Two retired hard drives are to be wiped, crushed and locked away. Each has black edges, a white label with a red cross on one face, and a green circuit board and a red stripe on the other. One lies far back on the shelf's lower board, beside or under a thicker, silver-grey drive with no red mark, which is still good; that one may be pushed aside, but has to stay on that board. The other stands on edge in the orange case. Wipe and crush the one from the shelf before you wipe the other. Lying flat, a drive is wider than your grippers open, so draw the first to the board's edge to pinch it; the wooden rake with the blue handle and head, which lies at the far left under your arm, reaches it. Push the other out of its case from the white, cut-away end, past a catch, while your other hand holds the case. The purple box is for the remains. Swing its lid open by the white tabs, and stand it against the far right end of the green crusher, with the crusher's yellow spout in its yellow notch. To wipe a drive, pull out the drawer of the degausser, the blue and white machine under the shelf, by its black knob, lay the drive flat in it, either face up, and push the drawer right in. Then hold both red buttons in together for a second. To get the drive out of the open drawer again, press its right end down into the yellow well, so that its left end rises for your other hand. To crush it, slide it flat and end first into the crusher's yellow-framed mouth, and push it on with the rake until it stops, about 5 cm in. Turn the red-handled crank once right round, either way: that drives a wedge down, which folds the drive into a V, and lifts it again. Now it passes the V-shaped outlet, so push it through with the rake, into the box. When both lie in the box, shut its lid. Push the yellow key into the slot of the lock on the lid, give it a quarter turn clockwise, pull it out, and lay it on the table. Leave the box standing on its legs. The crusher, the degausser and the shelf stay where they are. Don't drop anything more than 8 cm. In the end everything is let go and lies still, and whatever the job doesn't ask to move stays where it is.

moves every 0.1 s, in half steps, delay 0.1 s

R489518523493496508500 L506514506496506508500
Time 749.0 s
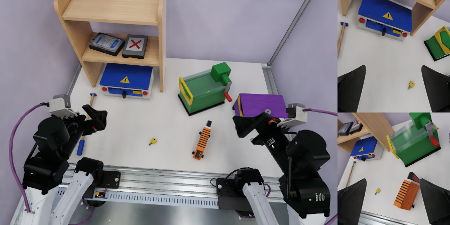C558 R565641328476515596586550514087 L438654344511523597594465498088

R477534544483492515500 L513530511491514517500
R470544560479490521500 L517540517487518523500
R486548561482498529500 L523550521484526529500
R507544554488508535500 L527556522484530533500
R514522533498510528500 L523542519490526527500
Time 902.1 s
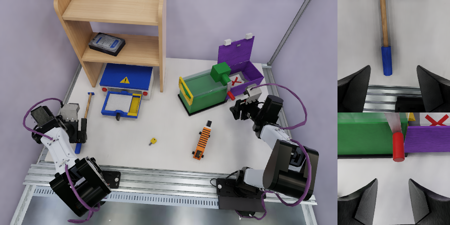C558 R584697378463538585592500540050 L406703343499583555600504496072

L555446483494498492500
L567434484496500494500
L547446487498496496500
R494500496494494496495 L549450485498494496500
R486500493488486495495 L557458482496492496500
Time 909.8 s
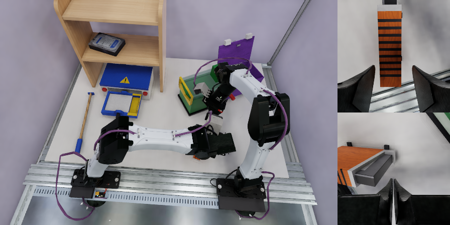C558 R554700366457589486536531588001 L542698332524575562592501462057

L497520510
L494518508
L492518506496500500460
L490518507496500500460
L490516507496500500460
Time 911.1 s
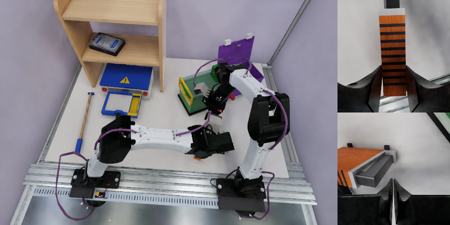C558 R553700365457589485535532588001 L542700333525575562592501461033

R479502449479500509500 L498510502
R479502443477500511500 L498510502
R478502441477502509500 L498510504
R483500451479502509500 L498510504
R483498453483502509500 L498510502
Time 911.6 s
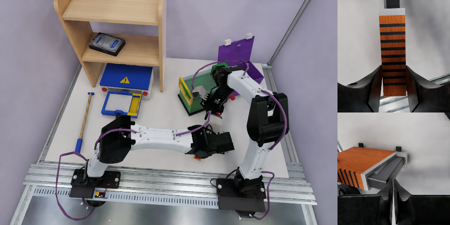C558 R551700360455587478534539586001 L542700333525575562592501461033

R483496449481502509500 L498510502
R481496445481502509500 L498510502
R478492439479502509500 L498510502
R478490435479502509500 L498510502
R478488431477502509500 L498510502
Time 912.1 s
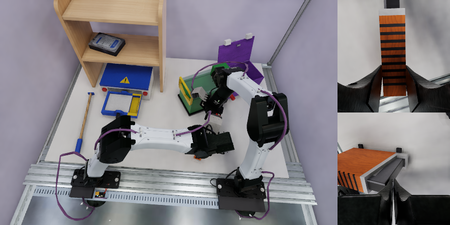C558 R550701360455586478534539586000 L542700333525575562592501461033

R480486437477502509500 L498510502
R482486443479504509500 L498510502
R485486447479504509500 L498510502
R485486449479504509500 L498510502
R485486449481504509500 L498510502
R485486449481504509500 L498510502
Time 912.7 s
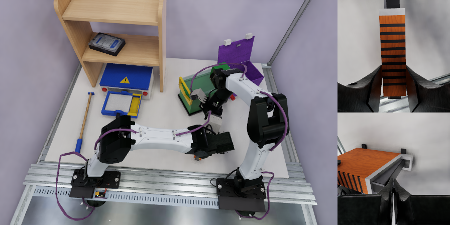C558 R549702358455586477533541585000 L542700333525575562592501461033

R485486453481504509500 L498510502
R490486465484502507500 L498510502
R495488478488502505500 L498508502
R497492486492500502500 L498510502
R499494490 L498510502
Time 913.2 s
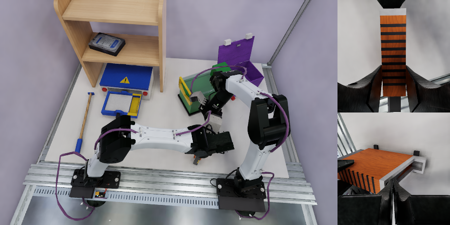C558 R548701353451583472533547582000 L542700333525575562592501461033

R499494490 L498510502
R500494492 L498508502
R506492506500500500500 L498508502
R513490521504500498500 L498510502
R520486537508500498500 L498510502496498500527
R527484550512498495500 L498508502496498500527
R527492550512498495500 L498508502496498500526
R525506551514498495500 L498506500
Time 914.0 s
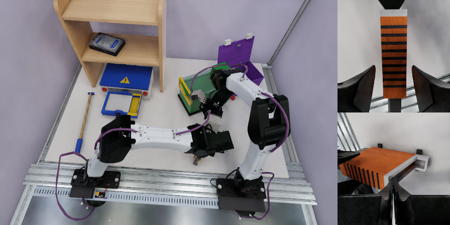C558 R547697352451582471533549581000 L542701334525576561592501461058

R523518549514498495500 L500504496
R521520547516496495500 L500502496
R519516545515506491500 L495478478
R517510543515516487500 L490452461
R514504537515526483500 L483430445
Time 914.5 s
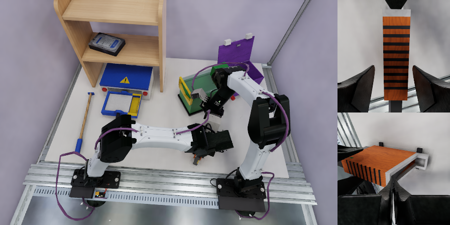C558 R548696353451582470534550580000 L542702334524576560592501462059

R512502537517524483500 L487424449
R512494531519532481500 L481412451506510502500
R512486525521540477500 L465408458511518509500
R511484519518550473500 L456416473515528517500
R509482519518554471500 L457424481519538523500
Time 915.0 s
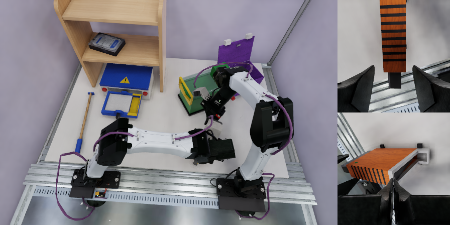C558 R548693351451584477550549571000 L538697325521579558590507457059

R506486526520556469506 L455436489520544527500
R506492530522558467506 L454450495522546531500
R508496532522560467507 L448462495522548535500
R508496534522560467506 L445468493522548537500
R508498538524562468508 L447468493522550535500
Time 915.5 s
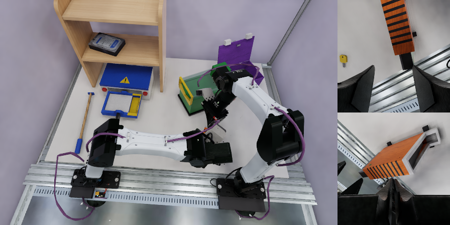C558 R547688345459591488576541551004 L532693322523578558575524438059

R508502540524562468506 L452464495522550535500
R508506538524562468512 L456464497522550533500
R506508540526562468509 L464462498522550533500
R506510540526562468516 L466466498520550533500
R505512542528562468511 L472466498520550533500
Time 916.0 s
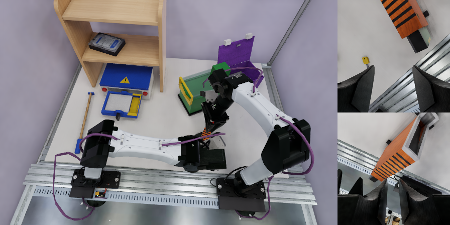C558 R546687341473596497593527524020 L524694320522579558548543423059

R505514542528564468518 L474466500520550533500
R505518544528564470512 L476466499520550533500
R505518544528564470520 L476468499522550533500
R507518544530564470512 L476468499522552533500
R505516542530564470520 L476466499522552533500
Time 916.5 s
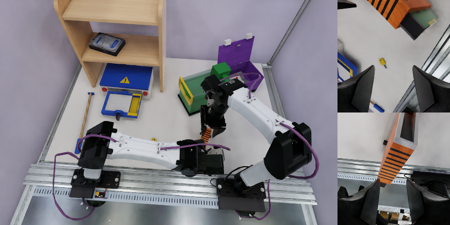C558 R545688337489599502599511493047 L521694320522579557515555418059

R506516538530564470512 L480464499520552531500
R509512544529548476508 L486464501520550529500
R511510547529534482500 L488466499520550531500
R513506551527520486500 L494468496520550531500
R513506551525512488500 L498468494520552531500
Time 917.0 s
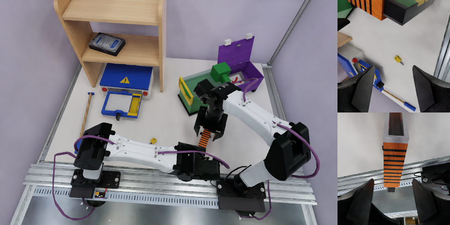C558 R543690335501600505594501467063 L517694319521580557480560423059

R511506549525506490500 L502470494520552531500
R511506547525504490500 L504472494520552531500
R509504548524502493500 L507472492520550531500
R507504542522502493500 L511474489520550533500
R502500536518500495500 L511476489520552533500
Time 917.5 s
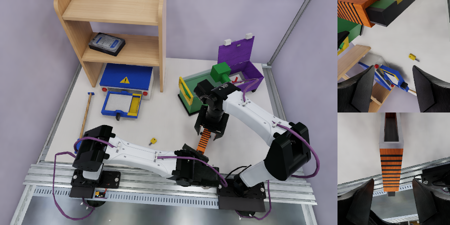C558 R544690337505599509593499464063 L518693318522580556448559438059

R502500526514500497500 L511480489520552535500
R501500516508500500500 L513482489522552537500
R500500506 L513486489522550537500
L515490489522552539500
R500500496 L515490489520552539500
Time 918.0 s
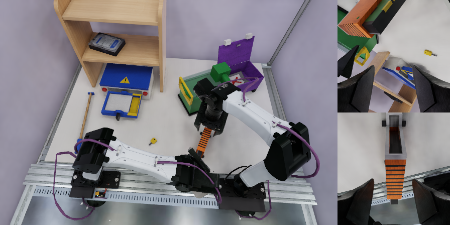C558 R545691341507598517593500463063 L520692317524579556423551461059

R500498496 L519490489520552539500
R500498496 L521490487520552537500
R500498496 L525494486520552537500
R500498496 L527492484520552537500
R500498496 L529492484520552535495
